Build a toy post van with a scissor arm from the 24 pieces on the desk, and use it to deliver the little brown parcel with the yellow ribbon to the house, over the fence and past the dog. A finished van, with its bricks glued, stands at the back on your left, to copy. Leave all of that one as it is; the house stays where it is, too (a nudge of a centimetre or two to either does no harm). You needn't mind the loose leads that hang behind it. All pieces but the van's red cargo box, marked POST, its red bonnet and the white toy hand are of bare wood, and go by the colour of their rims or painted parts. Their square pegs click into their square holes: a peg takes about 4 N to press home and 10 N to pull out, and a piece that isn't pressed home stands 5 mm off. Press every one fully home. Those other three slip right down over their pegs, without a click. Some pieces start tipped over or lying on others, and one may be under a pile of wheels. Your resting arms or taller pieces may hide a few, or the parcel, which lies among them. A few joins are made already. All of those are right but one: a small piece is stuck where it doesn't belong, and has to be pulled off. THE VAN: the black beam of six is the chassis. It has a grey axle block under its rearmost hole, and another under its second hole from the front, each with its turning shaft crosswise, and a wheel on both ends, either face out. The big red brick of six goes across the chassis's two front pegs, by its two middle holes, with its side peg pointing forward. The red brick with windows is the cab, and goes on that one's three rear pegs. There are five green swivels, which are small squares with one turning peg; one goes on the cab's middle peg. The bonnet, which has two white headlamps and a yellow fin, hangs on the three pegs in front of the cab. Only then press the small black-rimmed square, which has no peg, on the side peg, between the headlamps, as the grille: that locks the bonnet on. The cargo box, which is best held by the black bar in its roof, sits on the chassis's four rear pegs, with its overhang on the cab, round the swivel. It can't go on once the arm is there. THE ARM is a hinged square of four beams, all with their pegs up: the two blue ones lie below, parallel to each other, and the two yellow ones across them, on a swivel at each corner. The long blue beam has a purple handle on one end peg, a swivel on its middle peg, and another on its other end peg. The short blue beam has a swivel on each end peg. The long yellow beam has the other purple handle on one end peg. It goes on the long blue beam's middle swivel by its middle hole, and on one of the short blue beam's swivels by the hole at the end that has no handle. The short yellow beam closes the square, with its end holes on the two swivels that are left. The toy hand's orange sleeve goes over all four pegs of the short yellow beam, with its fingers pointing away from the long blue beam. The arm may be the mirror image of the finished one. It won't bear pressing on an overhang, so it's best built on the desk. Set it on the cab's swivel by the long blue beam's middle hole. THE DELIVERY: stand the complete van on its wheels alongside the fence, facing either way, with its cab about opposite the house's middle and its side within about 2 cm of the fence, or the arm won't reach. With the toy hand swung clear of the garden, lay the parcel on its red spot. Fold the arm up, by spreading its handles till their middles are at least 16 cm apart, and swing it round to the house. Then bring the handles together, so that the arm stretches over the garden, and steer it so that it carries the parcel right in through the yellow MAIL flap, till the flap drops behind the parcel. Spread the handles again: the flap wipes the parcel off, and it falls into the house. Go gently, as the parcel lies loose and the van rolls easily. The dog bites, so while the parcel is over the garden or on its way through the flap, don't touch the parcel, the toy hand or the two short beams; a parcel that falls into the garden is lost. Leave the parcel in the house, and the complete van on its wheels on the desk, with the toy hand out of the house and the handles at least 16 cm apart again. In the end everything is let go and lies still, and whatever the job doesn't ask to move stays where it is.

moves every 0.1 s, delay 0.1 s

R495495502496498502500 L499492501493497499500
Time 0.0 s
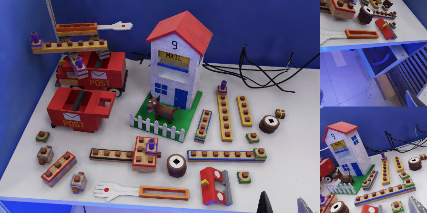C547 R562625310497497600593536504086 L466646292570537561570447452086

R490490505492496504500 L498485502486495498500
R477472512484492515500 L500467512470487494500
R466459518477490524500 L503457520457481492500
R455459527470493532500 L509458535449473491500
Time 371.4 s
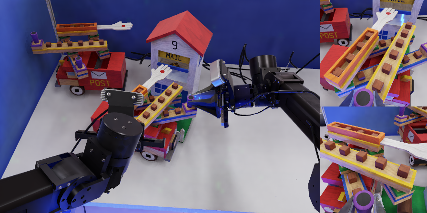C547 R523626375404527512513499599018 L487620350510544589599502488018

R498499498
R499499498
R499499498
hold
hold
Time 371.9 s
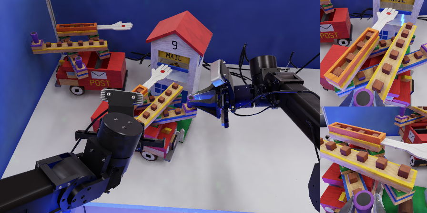C547 R523627375404526512512500599018 L487620351510544589599502488018

hold
hold
R499499500501500500520 L501500500500501499519
R500499500501500500520 L500500500500501499519
R500499501501500499512 L500500500500500500512
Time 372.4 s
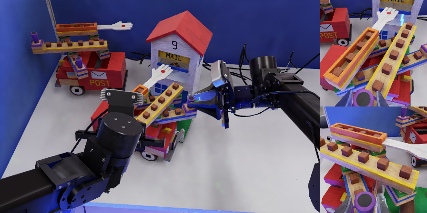C547 R523627374404525511512500599030 L487620351510544589599501488030

R500499502
hold
R501502501
R501502501
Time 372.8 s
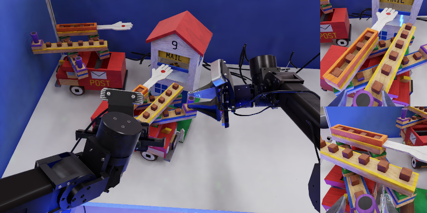C547 R523626374404525511511500599037 L487619351510544589599501488036

R510500500 L498497491
R519497499 L497493483
R524496498 L497490478
R523496497 L497490479
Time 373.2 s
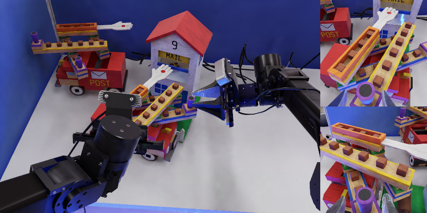C547 R527625374404527512512499599037 L487618347510544589599501488036

R512497496 L497496487
R503499496 L498499495
R499499498 L499501498
R499499499
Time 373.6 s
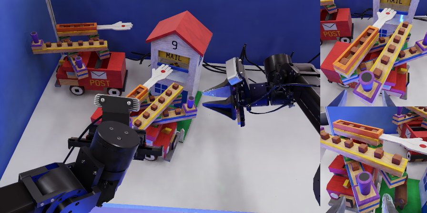C547 R532624374405527512512499599037 L486616343510544589599501489036

R499499499
R499499499
hold
hold
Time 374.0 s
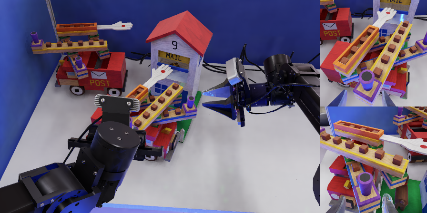C547 R532624374404526512512499599037 L486616343510544589599501489036

hold
R506498496499501498500 L497498494
R512496493498502496500 L494496489
R511497473493508484500 L476502489495498501500
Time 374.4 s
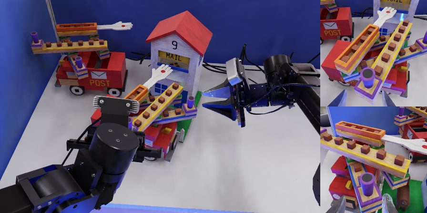C547 R532624373404527511512501599037 L485615342510544589599501488036

R509497454490514471500 L459510492491497502500
R513501441489521464500 L443521490487496502500
R520510437489526463500 L439526486485496501500
R534520440492532465500 L439530479483495500500
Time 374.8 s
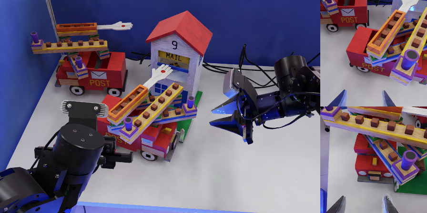C547 R536623353421558521529505596037 L468619338504553584600502494036

R541523444496534468500 L442531474482494499500
R548524449501536473500 L446533466481494497500
R552525452504537476500 L449534461481493495500
R552523461507535480500 L459532460483494493500
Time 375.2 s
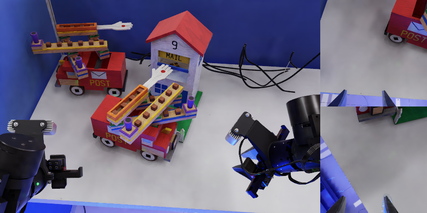C547 R550631329461583540563492577037 L445629327498570571600499504036

R549521467509532482500 L467530460484494493500
R537514480508524488500 L481522470488496494500
R527509489506518492500 L490515479492497495500
R515503498505510496500 L497508490496499497500
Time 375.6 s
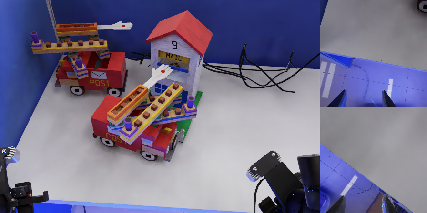C547 R564638316493584554581473552037 L433638315498581559599493513036

R509500501503506497500 L500504496
R505498504502503498500 L501502499
R505499503502503498500 L501502499
R505499503502503498500 L501502499
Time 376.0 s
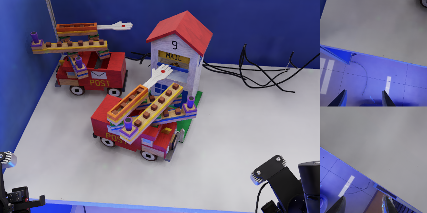C547 R566639315497583556583471548037 L432639313498582557599492514036

R505498503502503499500 L502502499
R503499502
R502500501
hold
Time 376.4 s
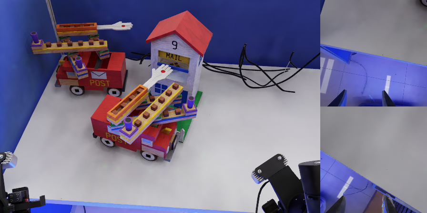C547 R567639315498582557583470546037 L432639313499582557599492514036

hold
hold
hold
hold
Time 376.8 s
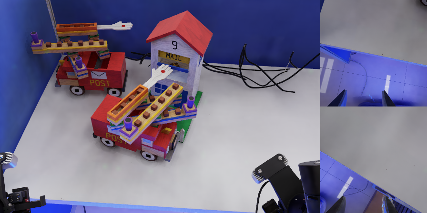C547 R567639315498582557584470546037 L432639313499583556599492514036

hold
hold
hold
hold
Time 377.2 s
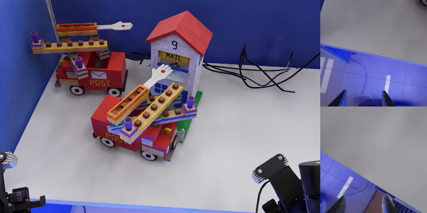C547 R567639315498582557584470546037 L433639313499583556599492514036

hold
hold
hold
hold
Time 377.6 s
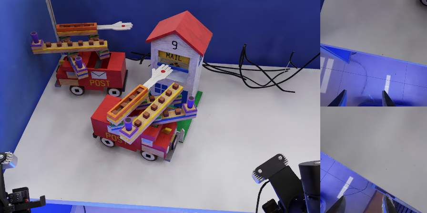C547 R567639315498582557584470546037 L432639313499583556599492514036

done
